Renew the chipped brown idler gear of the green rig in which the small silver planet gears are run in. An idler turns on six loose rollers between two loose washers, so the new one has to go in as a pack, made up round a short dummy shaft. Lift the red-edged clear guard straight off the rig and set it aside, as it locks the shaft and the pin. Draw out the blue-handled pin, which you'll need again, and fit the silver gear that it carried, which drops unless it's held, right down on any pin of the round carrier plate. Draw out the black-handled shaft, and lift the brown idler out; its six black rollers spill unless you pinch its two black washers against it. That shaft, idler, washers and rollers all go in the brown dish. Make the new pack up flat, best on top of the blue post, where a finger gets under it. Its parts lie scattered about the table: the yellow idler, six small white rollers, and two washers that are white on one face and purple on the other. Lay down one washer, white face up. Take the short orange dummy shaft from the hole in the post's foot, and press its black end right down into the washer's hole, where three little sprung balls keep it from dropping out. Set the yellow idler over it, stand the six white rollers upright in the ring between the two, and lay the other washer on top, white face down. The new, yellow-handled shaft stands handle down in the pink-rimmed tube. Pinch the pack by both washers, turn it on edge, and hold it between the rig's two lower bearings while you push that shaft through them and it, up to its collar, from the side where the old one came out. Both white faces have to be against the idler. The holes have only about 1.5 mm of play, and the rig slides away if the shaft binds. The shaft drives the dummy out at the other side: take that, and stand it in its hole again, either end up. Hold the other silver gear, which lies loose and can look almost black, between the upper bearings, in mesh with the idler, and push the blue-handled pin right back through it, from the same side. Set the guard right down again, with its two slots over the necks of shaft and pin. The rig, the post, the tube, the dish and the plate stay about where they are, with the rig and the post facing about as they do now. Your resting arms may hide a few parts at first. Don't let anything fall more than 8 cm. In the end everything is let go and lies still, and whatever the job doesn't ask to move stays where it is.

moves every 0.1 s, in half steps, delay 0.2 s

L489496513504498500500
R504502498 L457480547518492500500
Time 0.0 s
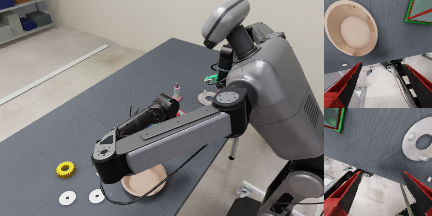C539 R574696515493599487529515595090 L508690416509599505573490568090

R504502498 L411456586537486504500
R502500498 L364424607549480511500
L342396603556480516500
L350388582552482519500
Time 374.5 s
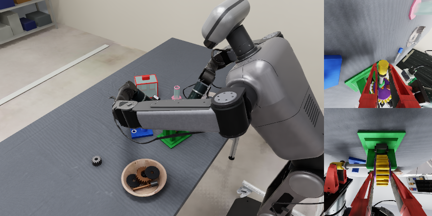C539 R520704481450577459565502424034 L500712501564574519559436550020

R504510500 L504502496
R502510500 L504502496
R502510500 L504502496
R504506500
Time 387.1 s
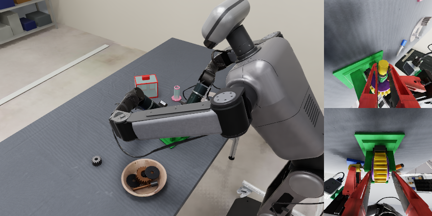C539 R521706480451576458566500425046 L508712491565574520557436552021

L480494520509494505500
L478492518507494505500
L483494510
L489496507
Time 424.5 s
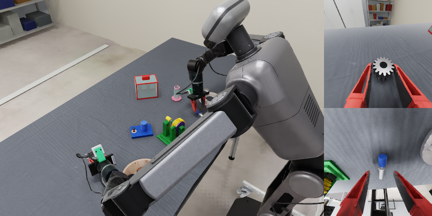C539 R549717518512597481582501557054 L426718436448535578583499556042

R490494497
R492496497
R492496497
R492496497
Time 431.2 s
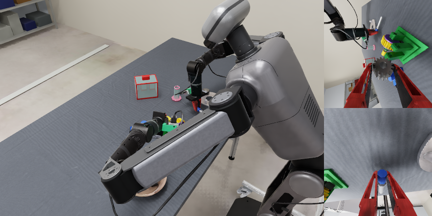C539 R548719519510598485582500557019 L501691464534550580488587451042

L533516523504524534490
L549518541509536549490
L547508543510532539490
L529500525506516517490
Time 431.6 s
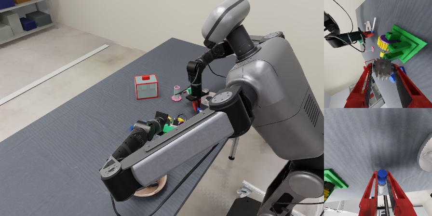C539 R548719519510598485582500557019 L504694466534555577470583454042

L509498509502504504490
hold
hold
hold
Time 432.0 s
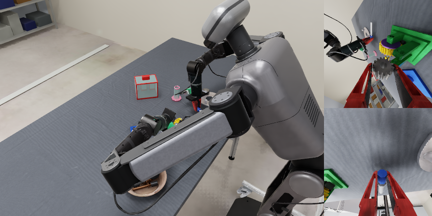C539 R548719519510598485582500557019 L509694471535556575455580461042

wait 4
R489498495496500500490
R458492484484498504490
R411482473471498511490
R364464466462502522490
R335448463459504528490
R322432471461506534490
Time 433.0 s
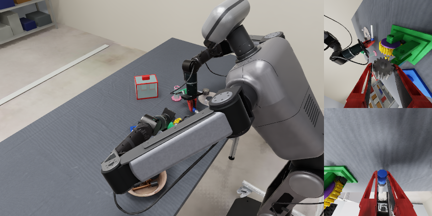C539 R534716515504594466581516556019 L509694471535556575455580461042

R327426480468510536490
R354430489475510533490
R405452494486508522490
R457478496495504509490
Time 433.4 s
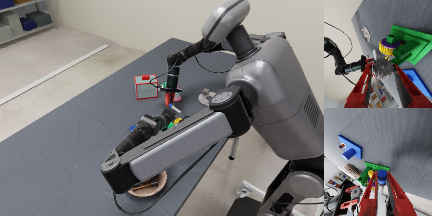C539 R502703511481581445576547544019 L509694471535556575455580461042

R487494495
R494498497
R496498496
R496498498
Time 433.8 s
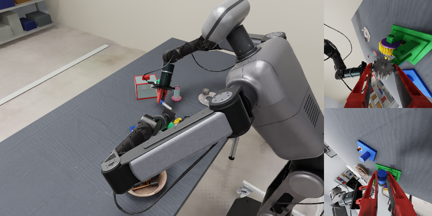C539 R497700510477580444576551541019 L509694471535556575455580461042

R496498498
R496498498
R498498498
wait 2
R471510475499494512490
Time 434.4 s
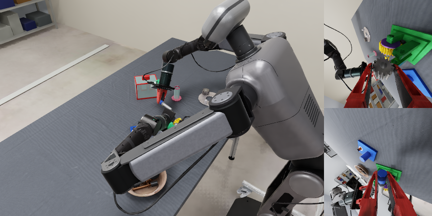C539 R497700510477579444575551541019 L509694471535556575455580461042

R424530428500482534490
R416538406500478538490
R462530428498486516490
R493512473
R500506504
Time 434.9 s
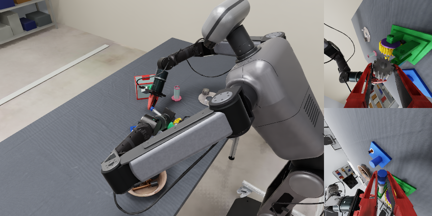C539 R484704497468573440558565548019 L509694471535556575455580461042

R501504508
R501504506
R501504506
R502504504
R502502502
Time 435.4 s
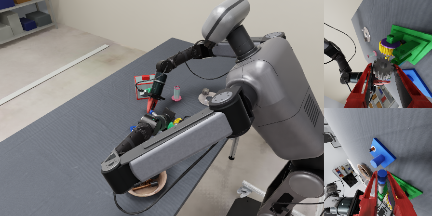C539 R484704497468573440558565549019 L509694471535556575455580461042

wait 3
L500502500
hold
L502506500
L502510500502500498490
R502500500 L502514500
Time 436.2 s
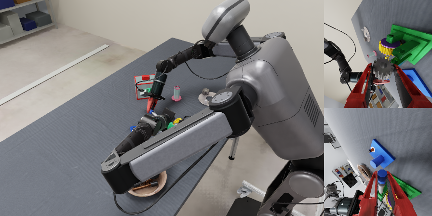C539 R484705497468574440559565549019 L508694471535556575455580461042

R506500497 L502516500
R508500495 L502516500
R509500491 L502516500
R509500489 L504518502
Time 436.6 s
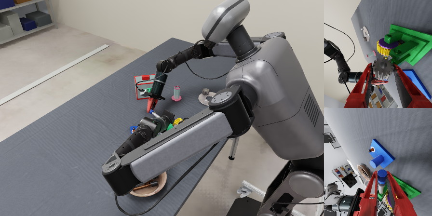C539 R485705497468574441558565549019 L508697471535555576456581461042

R509500489 L506516501
R507500491 L506514501
R507500493 L504512502
R507502493 L504512502
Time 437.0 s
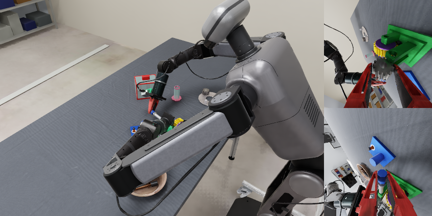C539 R486704496468574441558565549019 L508700470535555576456581461042

R507502491 L504510502
R505502493 L504508500
R505500493 L504508502
R505500493 L504508502
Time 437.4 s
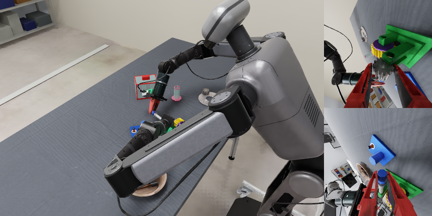C539 R487704495468574441558565549019 L508702470535555576456581461042

R505500493 L506508501
R505502493 L506506501
R505502493 L506506501
R505502493 L504506502
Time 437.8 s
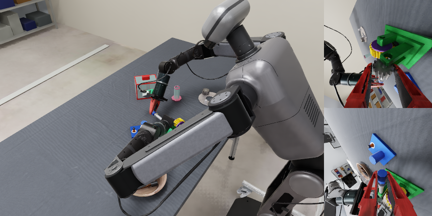C539 R487704494467574441558565549019 L508703470535555576456581461042

R505500493 L504506502
R507500491 L504506502
R507500491 L504506502
R509500489 L504506502
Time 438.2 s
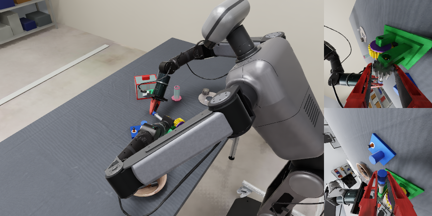C539 R487704494467574442558565549019 L508704470535555576456581461042

R509502489 L504506502
R511502487 L506506501
R509502487 L506504501
R511500487 L504502502
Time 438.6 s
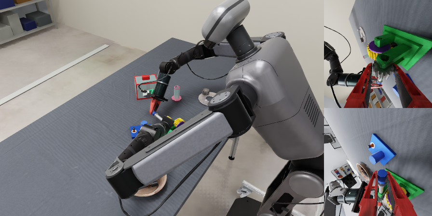C539 R487704494466574442558565549019 L508705470535555576456581461042

R510500485 L504504502
R510500485 L504504502
R510502485496498496490 L504502502
R510502485496498496490 L504500502
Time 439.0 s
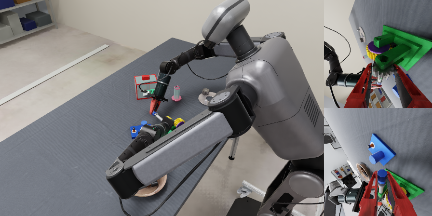C539 R488704494466574442558565549019 L508706470535555576456581461042

R510502485496498496490
R511502489
R509500487
R502500496
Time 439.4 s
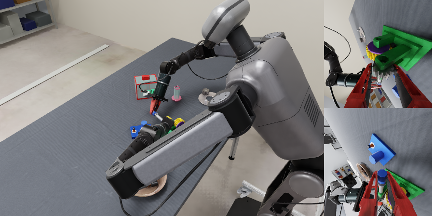C539 R489705493467574441559565548019 L508706471535555576456581461042

R493498507
R493498507
R495500507
R496500504
R496500502
R496500502
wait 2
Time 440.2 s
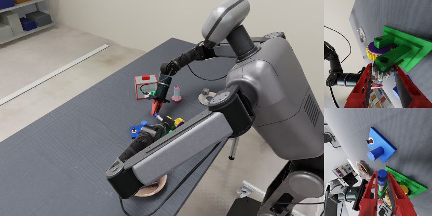C539 R490705492468573440559565548019 L508706471535555576456581461042

hold
R500498498 L502500500
R499498494
R501498494500498500490
R501498494
R503498492
R505498491
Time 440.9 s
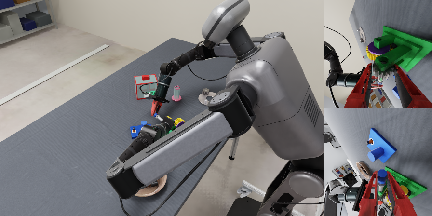C539 R490705492468574440559565548019 L508706471535555576456581461042

R505498491
R507498491
R507500491
R507500491
R507500493
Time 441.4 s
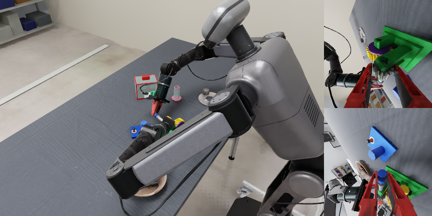C539 R490705490468574440558565549019 L509706471535555576456581462042

R507500493
R507500493
R507500493
R507500493
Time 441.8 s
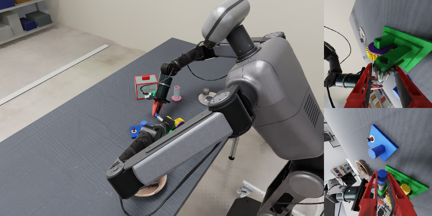C539 R491704490468574441558565550019 L509706471535555576456581461042

R507500491
R507500491
R507500491
R507500491
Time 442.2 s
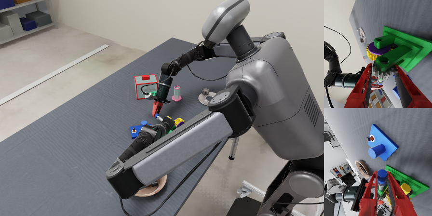C539 R491704489468574441558565550019 L509706471535555576456581461042

R507500491
R507500491
R505500493
R506500495
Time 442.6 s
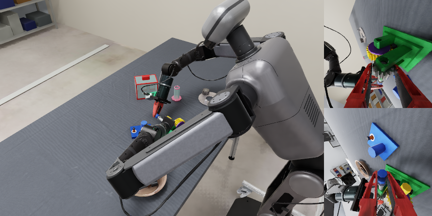C539 R492704489468574441558564550019 L509706471535555576456581461042

R506500495
R506500495
R502500496
hold
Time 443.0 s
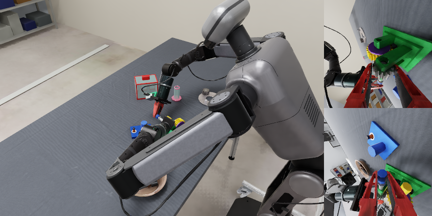C539 R492705488468574441558565550019 L509706471535555576456581461042

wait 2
R502500498
R504500498
R505498493
R507500491
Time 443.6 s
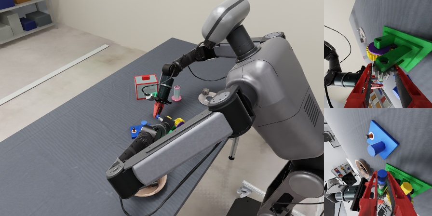C539 R492705488468574440559565549019 L509706471535555576456581461042

R507500493
R507500493
R505500493
R505500493
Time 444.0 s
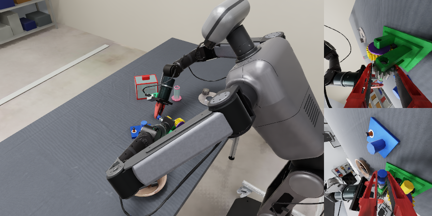C539 R494705487468574440559565549019 L509706471535555576456581461042

R505500493
R506500495
R506500495
R506500495
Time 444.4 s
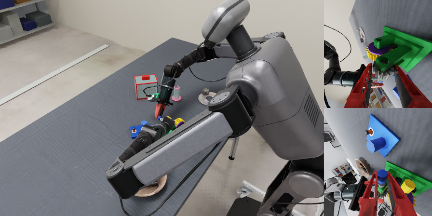C539 R494705486468574440559565549019 L509706471535555576456581461042

R506500495
R506498495
R506498495
R506500495
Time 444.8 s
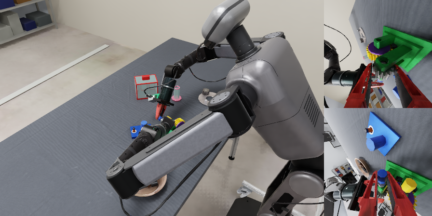C539 R495705485468574440559565548019 L509706471535555576456581461042

R504500496
R504500496
R504500496
R506500495
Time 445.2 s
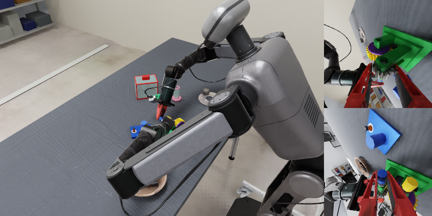C539 R496705484468573440559565548019 L509706471535555576456581461042

R506500495
R506500495
R504500496
R504500496
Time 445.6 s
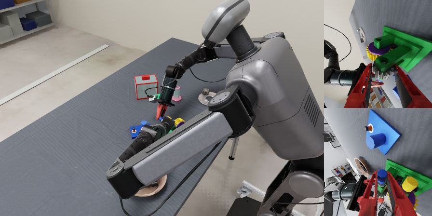C539 R496705484468574441558565549019 L509706471535555576456581461042

R506500495
R506500495
R504500496
R504500496
R504500496
R504500496
R504500496
R504500496
R504500496
R504500496
R504500496
R502498496
R502500498
R500500498
R498498498498498498490
hold
R494498501
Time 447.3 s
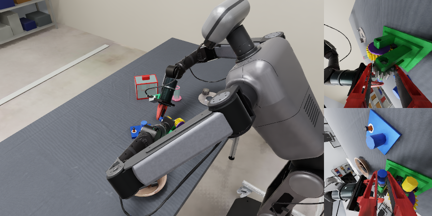C539 R496705484468574441558565549019 L509706471535555576456581461042

R485498512500500502490
R485498514
R485500512
R485500512
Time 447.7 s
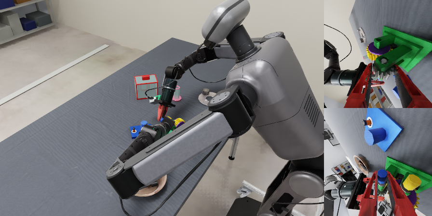C539 R497705482471573438559565549019 L509706471535555576456581461042

R485498512
R485498514
R487500511
R489500511
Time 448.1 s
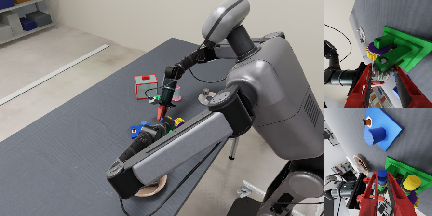C539 R497705482472573438559564549019 L509706471535555576456581461042

R491498509
R491498509
R493498507
R494498505
R496500502
R496500502
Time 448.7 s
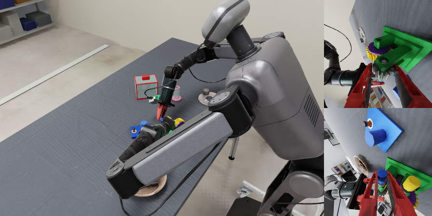C539 R497705483471573438559565549019 L509706471535555576456581461042

R496500502
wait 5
R502498498
R504498496
R505500493
R505500493
R507500491
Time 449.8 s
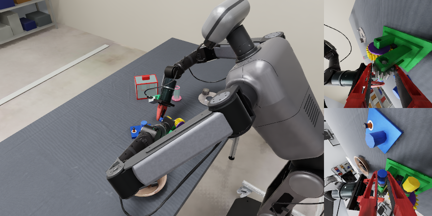C539 R496705483470573439558565549019 L509706471535555576456581461042

R507500489
R509500489
R509502489
R511502487
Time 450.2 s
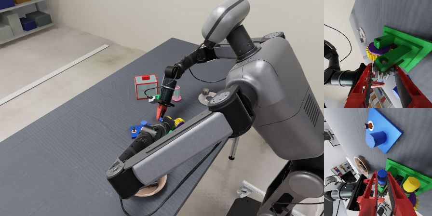C539 R496705483469574440558565549019 L509706471535555576456581461042

R511502487
R511502487
R511502487
R511502487
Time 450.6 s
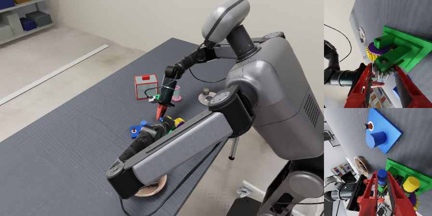C539 R496705483469574440558565549019 L509706471535555576456581461042

R507500489
R507500489
R505500491
R503500494
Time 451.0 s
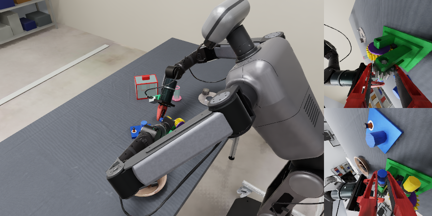C539 R496705483469574440558565549019 L509706471535555576456581461042

R502498496
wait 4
R502500498500498500522 L500500500500500500514
R502500498500498500522 L500500500500500500509
R500502502502498500517 L500500500500500500508
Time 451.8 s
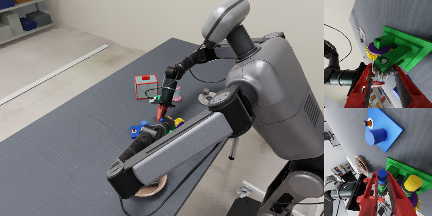C539 R497705482470573439559565549021 L509706471535555576456581461042

R500508518 L498504498
R500508518 L498504498
R499506512 L498504498
R499504512
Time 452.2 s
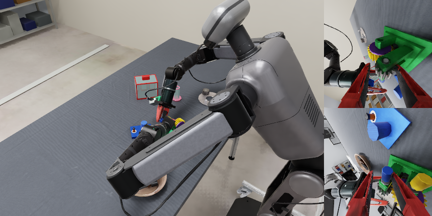C539 R497704479471572437558565549039 L509705471536554576456581462051

R499504510
R499502506
hold
hold
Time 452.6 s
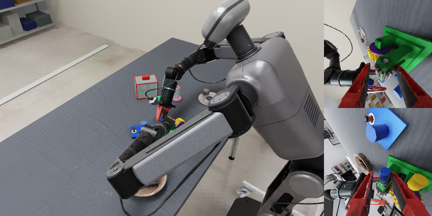C539 R497705480471573438558565549039 L509705471536555576456581462051

R503492508 L495494490
R506482515 L490488481
R508478519 L488486479
R508478515 L484486478
R509478513 L484482480
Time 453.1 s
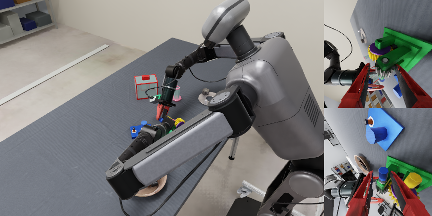C539 R498703482471573439558565549039 L509705469536555575456581462051

R511474507 L484480480
R512474503 L484476482
R515474494 L484474484
R515472490 L484472486
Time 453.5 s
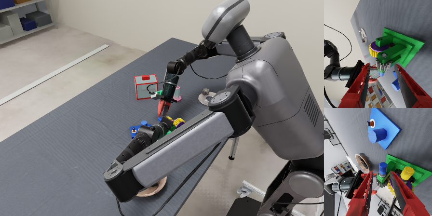C539 R499699485470573439558565549039 L507701466536555575456581462051

R515472490 L484472486
R513472491 L484474484
R511478493 L487480487
R506488495 L491488493
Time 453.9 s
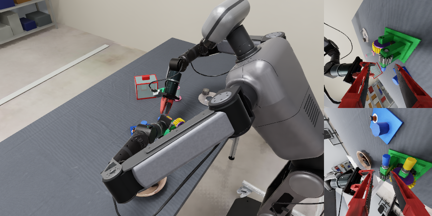C539 R503694483471573438558565549039 L504696462536555575456581462051

R502496500 L496494496
L498498498
hold
hold
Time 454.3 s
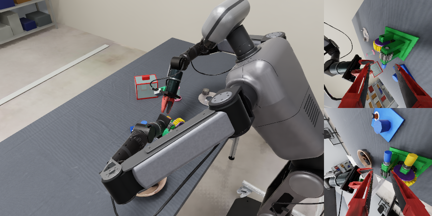C539 R503692482471573438558565549039 L503695462536555576456581462051

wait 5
R496500504502500502500
R488502519509498505500
R476504539515492510500
R464506560524486516500
R456504577530484519500
R451500588534482519500
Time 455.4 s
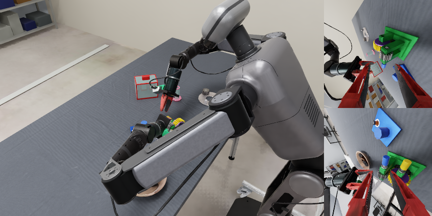C539 R501693487469576443552564557039 L503695462535555576456581462051

R450496600536478518500
R449490608538476518500
R455484607538476514500
R459478605537476512500
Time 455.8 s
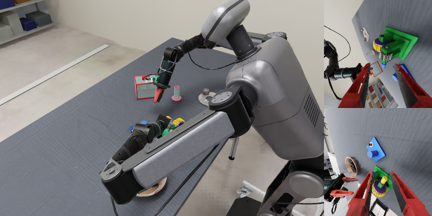C539 R491693510465585461530549582039 L503695462535555576456581462051

R464474600535476510500
R471472592533478507500
R476472581529480505500
R481474564523482504500
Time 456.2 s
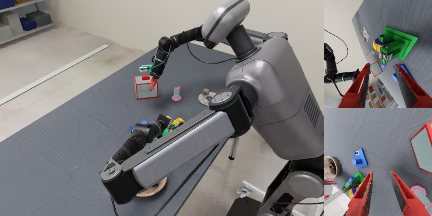C539 R485688531465591478512527595039 L503695462535555576456581462051

R487480548516488502500
R491488527508494499500
R495496507
R496500496
